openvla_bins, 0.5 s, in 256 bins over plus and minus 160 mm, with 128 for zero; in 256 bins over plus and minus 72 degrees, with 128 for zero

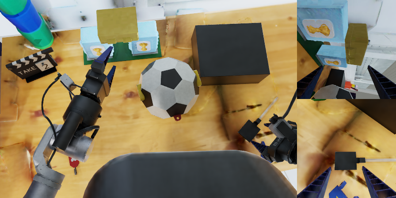R 354 110 847, -45 -20 87, 68 -71 18, 71. L -113 -122 811, 31 -86 40, 2 -42 -91, 103. Camera 888, 0 -26 -97

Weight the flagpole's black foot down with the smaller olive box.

128 128 128 128 128 128 178 132 224 126 69 125 132 254
